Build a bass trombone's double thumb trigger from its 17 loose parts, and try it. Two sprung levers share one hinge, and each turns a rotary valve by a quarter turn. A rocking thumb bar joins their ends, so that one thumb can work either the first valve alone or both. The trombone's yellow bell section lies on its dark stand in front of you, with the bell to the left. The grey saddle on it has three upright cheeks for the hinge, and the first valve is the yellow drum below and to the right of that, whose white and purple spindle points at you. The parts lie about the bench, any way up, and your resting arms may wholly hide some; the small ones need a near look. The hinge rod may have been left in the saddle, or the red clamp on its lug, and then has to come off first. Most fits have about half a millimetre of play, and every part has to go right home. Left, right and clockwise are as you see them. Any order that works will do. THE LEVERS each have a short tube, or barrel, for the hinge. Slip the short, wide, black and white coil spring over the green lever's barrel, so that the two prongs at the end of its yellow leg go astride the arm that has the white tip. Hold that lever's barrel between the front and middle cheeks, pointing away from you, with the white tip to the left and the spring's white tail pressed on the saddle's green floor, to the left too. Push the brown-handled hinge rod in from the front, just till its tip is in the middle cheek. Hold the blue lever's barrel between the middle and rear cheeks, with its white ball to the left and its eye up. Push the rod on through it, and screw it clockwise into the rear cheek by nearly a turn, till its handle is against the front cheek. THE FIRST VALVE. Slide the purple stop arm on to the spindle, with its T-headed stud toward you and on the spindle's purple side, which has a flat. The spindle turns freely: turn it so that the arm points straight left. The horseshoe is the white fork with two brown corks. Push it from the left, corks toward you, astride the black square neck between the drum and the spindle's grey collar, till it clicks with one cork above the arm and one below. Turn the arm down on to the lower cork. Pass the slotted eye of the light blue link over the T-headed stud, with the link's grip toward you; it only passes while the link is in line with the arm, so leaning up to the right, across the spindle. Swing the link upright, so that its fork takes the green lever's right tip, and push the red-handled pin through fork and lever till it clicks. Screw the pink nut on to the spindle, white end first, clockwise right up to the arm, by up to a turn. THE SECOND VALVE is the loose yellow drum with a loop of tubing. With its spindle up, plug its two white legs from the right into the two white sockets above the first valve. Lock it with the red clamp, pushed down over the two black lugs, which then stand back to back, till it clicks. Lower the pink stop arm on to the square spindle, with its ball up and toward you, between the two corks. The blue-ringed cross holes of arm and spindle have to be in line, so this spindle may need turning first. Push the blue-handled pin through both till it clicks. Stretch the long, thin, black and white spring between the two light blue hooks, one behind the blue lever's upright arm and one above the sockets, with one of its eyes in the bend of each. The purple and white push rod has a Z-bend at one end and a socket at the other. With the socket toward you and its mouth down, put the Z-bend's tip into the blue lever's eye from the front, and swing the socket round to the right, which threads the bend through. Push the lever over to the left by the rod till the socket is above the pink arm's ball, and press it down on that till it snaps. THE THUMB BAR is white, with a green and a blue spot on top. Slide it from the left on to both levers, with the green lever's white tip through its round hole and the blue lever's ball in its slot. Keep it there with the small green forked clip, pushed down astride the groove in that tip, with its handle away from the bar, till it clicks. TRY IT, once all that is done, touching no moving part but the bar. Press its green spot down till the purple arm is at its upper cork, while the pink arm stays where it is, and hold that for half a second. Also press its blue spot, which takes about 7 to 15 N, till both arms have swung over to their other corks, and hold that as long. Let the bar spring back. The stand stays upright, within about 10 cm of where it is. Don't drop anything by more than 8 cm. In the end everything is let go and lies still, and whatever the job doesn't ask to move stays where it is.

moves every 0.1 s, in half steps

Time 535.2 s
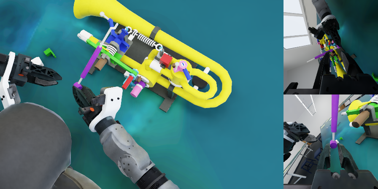C569 R460703334442507581564566541017e517699261 L452692330586550493450587502028e389677304

R489478496506498504490 L499488503539520521500
R494488496 L502488504539518521500
R497494499 L504490504539516521500
L508490507541514520500
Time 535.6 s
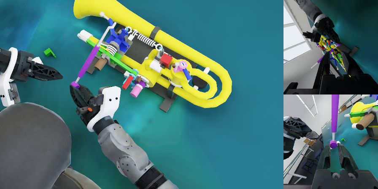C569 R458700333441504581562565543017e516700261 L453690331579561498442575531028e390674308

L513490507541512520500
L516490510543510519500
L519488511542508517500
L520488513544508516500
